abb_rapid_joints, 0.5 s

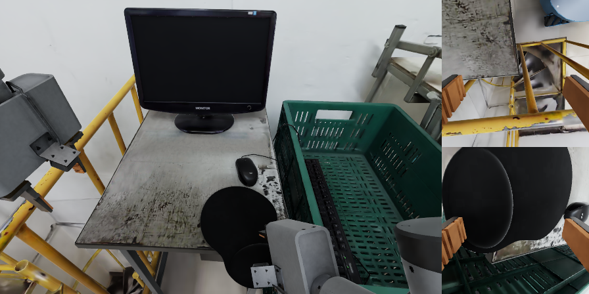R joints -128 -77 111 -109 80 -2, 449 -84 84, 57 21 -79, 78 16 60, 68. L joints -69 69 -73 -118 110 42, 501 250 220, 1 0 -100, -99 17 -1, 68. Base. Camera 296 0 482, 75 1 -66, 0 -100 -1
T_ROB_R: MoveAbsJ [-127.7,-77.3,110.5,-109.2,80.4,-1.6], vmax, fine, tool0;
T_ROB_R: g_MoveTo 67.7;
T_ROB_L: MoveAbsJ [-68.9,69.4,-73.2,-118.2,109.8,42.1], vmax, fine, tool0;
T_ROB_L: g_MoveTo 67.6;
Set_base [0.0,0.0,0.0];

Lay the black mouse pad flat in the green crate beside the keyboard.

T_ROB_R: MoveAbsJ [-138.8,-77.8,115.3,-120.8,83.4,-6.0], vmax, fine, tool0;
T_ROB_R: g_MoveTo 68.0;
T_ROB_L: g_MoveTo 67.5;
Set_base [0.1,0.1,0.0];
